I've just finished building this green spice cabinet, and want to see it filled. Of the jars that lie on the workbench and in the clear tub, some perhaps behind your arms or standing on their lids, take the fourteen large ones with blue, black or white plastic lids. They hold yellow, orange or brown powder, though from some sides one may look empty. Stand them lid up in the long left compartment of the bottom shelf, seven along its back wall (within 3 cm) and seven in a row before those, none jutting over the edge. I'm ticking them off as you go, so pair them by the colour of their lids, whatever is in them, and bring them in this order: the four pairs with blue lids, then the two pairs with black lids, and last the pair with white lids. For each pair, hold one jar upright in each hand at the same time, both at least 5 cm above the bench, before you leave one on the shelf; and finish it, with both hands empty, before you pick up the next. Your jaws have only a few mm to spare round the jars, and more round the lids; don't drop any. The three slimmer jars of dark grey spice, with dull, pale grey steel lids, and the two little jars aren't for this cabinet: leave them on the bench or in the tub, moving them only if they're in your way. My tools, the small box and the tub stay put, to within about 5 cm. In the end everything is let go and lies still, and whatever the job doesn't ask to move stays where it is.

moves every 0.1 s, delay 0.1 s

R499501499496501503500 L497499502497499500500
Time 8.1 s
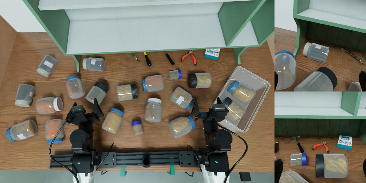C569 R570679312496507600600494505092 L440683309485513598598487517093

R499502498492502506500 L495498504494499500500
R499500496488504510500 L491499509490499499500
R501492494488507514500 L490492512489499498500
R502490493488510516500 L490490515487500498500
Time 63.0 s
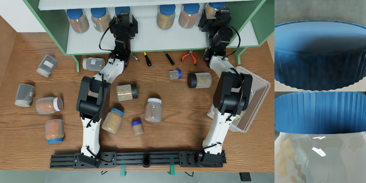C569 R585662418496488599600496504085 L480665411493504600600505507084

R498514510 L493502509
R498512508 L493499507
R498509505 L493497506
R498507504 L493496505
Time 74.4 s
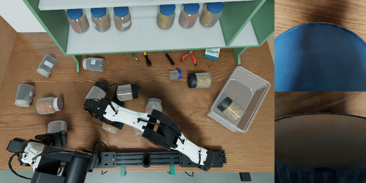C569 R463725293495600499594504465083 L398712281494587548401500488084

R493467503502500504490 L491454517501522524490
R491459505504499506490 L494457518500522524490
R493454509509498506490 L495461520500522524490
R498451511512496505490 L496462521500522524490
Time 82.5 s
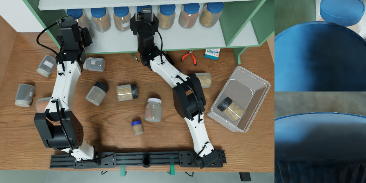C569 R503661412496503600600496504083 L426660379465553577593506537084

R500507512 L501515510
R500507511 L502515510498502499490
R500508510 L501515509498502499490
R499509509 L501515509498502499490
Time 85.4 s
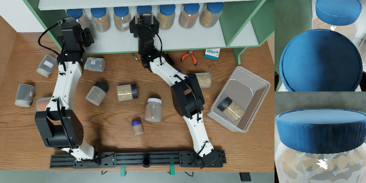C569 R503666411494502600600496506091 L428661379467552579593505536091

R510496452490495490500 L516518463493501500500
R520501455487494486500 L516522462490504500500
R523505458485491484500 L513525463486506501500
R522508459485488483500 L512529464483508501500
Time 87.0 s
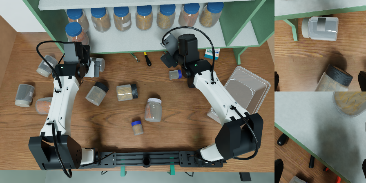C569 R539673367480567571568457559091 L437676345487586548598518494091

R532530470485484482500 L508533480481514499500
R532527472486484482500 L508533479481514499500
R531524473486483482500 L508531480481514499500
R532522475487483482500 L508531480481514499500
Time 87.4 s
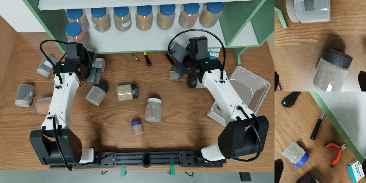C569 R551682358486582555551459575091 L438683339491594534596517479091

R532520478487483482500 L508530481482514499500
R532522479487483482500 L507530481482514499500
R532526480485483482500 L507528482483513499500
R533531480483484481500 L506527483483512499500
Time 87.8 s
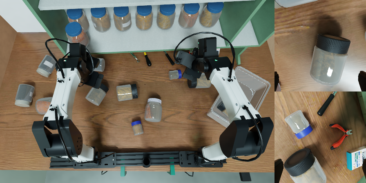C569 R562685352492590544535461585091 L439688335493598520593513466091

R533532481483484480500 L506525484484512499500
R532530481483484480500 L507523485484511498500
R529527483484485482500 L506520486486510498500
R527526484485487483500 L506519488488508498500
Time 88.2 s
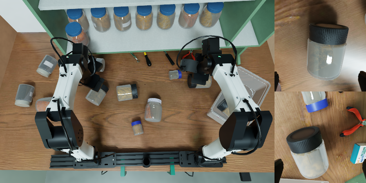C569 R573692347504596527512472595091 L439693332494600506588508454091

R523523486486488485500 L506518490491506498500
R521521486486489486500 L506519490493504498500
R516520489489492489500 L506519490493503498500
R513520491491495492500 L507520488493502498500
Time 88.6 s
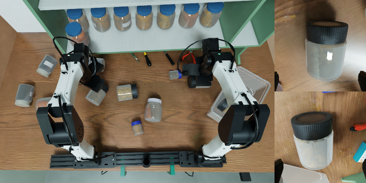C569 R579696345514597518498482598091 L439695332494600502586506450091

R510520491493498495500 L507522488493502498500
R508520492494499496500 L506523487493501498500
R507520492495500497500 L506525484492501498500
R506523490494500498500 L506526483491501498500
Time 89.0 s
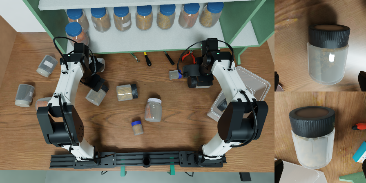C569 R581697346517597518494483598091 L439696333494600504586507449091

R506525488493500498500 L506526482491501498500
R506528485492500498500 L506526483491501498500
R505527484491501498500 L506524483491501498500
R505524483491501498500 L506522483491501498500
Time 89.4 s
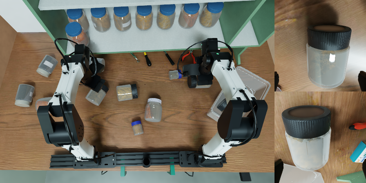C569 R581699348518596519493481598091 L439698333494600504586507449091

R504521483492501499500 L506521483491501498500
R504519483492501499500 L506521483491501498500
R504519483492501499500 L505516486493501498500
R504519484492501499500 L504509491496501499500
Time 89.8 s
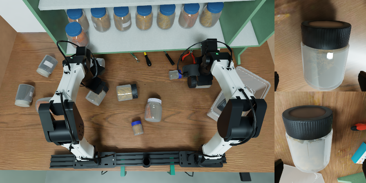C569 R581700348518597518493483598091 L439701330495600499586504449091

R503516486494500499500 L503503496
R502510490496500499500 L502501498
R501505495 L502500499
hold
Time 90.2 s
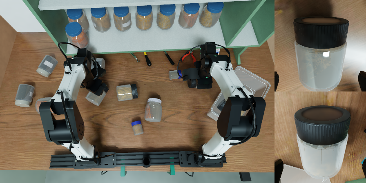C569 R582704344519597513494488599091 L440703329496600497586502449091

hold
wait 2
R502508502 L500508500500500499500
R504515506501501499500 L499516501501499498500
R507526508 L499527501
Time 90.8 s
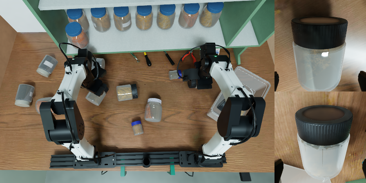C569 R583705344519597513494488599092 L440704329496600497586502448091

R508532507 L498533500
R507533506 L498534498
R506530506 L498532498
R504524505 L498525499
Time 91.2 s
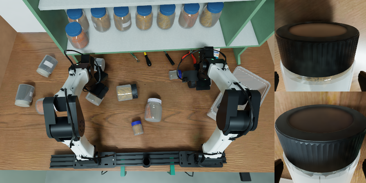C569 R585716347520597513495488599092 L440715329497600498585501448091

R503520505 L498521500
R501511503 L498512501
R500505502 L498506501
R500501502 L498502502
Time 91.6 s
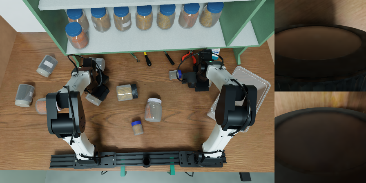C569 R586722347520597512495489599092 L440721328497600497585501448091

R500500503 L498501502
R500500503501500500476 L497501502500499500477
R500500502501500500476 L497501502500499500477
R500500502501500500485 L498501502500499500487
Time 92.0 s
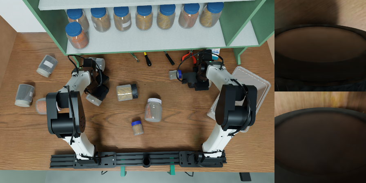C569 R586722347520597513495488599084 L440721328497600497585501448082

R500501502501500500485 L498501502500499500486
R499486504502499500485 L497489505502499500486
R497471506503499499490 L497476509503500500490
R495459506507502503490 L497466509506498500490
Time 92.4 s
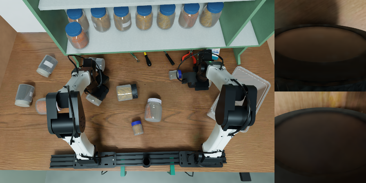C569 R586722347520597512494489599084 L440721328497600496586500448082

R493447509512506507490 L498458513511497500490
R487442512518510511490 L500454516519495499490
R484441512521514515490 L502450518525493498490
R478446510522515518490 L505454516526492497490
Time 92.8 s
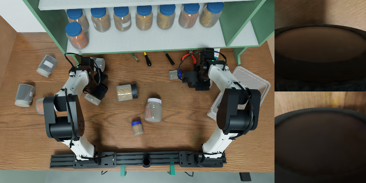C569 R585717345517598512498488599084 L440717328498600498586501449082

R473454507520515519490 L508460511524492496490
R471460506519516520490 L509466510522492495490
R471462507518516521490 L510467511522492495490
R469463507518516521490 L510467513523492495490
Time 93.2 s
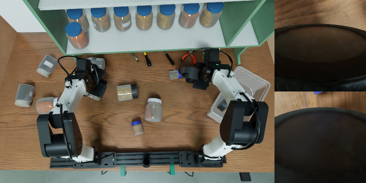C569 R579708347504596529518471594084 L442708333500597526590511457083

R466463507518516522490 L510467513523492496490
R465463507518516522490 L511468512523492496490
R465464507518516522490 L511468512523492495490
R466464508517516522490 L509468513523492495490
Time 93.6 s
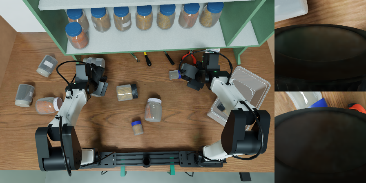C569 R571705348494590543539463584084 L444704337501589546593516467083

R466465507517515523490 L508467513523492495490
R466463508517515523490 L508466514524491495490
R466461507517515524490 L508464513524491495490
R466459507518515524490 L507462513525490495490
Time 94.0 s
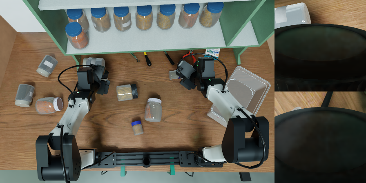C569 R561703350486581557558460571084 L448700342502576565595518476083

R467458507518516524490 L505461513525490495490
R470458507518516523490 L504460513525490495490
R472458507518517523490 L503460512524490495490
R475457507518517523490 L503459511525489495490
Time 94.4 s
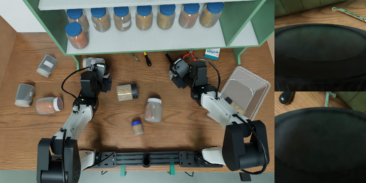C569 R551698353480568570574464557084 L451695347501560580597518486083

R477455507518517523490 L502457511525489494490
R479452507518517524490 L501456510525489494490
R480450507519517524490 L500457510524489494490
R482448507519517524490 L500459509523489494490
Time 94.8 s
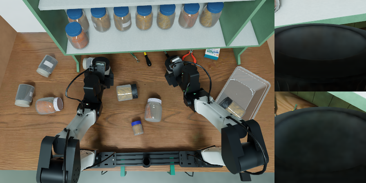C569 R542693355479554582587472540084 L453686352498537593599515496083

R484448506519517524490 L499461508522489493490
R487445506519517524490 L498457507521490493490
R489443506518517524490 L497453507521490493490
R492441507515514520490 L497449506517492494490
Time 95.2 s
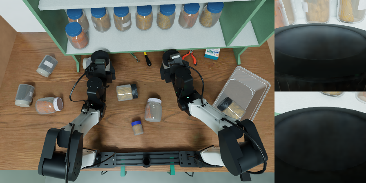C569 R535683358483536592596484524084 L454677356493517598599510506083

R494434509513511517490 L497446506513493495490
R496429511513507513490 L498443507511495496490
R496427510512504510490 L499434506513496496490
R495437505511502508490 L499436502514497496490
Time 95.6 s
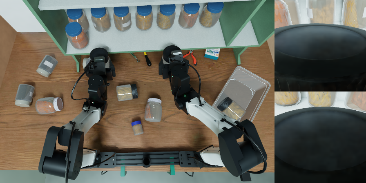C569 R534677360490532594599492514084 L454675357488517598599510510083

R496442502512501508490 L499442500514498496490
R496445501513501508490 L500450500513498496490
R496446501513501508490 L500454500513498496490
R496447501513501508490 L500453500513498496490
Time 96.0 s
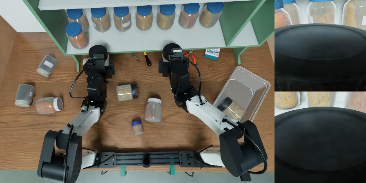C569 R534675361490533594599492513084 L454672358488516598599510511083

R496447501512501508490 L500454500513498496490
R496452501511501507490 L500458500512498497490
R496467500508500505490 L500472499508499498490
R498488499503500502490 L500490499503499499490
